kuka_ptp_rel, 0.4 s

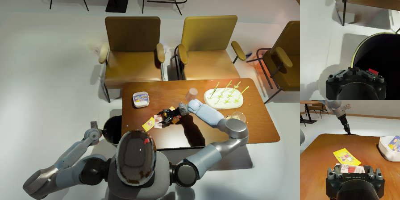R joints -144 -35 83 88 64 19 -55, 414 -95 630, -16 84 -52, 98 19 1, 67. L joints 91 -28 -33 -128 -102 34 -53, 339 333 503, 43 1 -90, 18 -98 8, 4. Camera -80 -41 1778, 50 1 -87, 5 -100 2

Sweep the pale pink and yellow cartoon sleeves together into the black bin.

R: PTP_REL {A1 -0.43, A2 6.84, A3 0.10, A4 -0.82, A5 -2.38, A6 2.05, A7 -4.25}
R: GRIP(65.9)
L: GRIP(0.0)
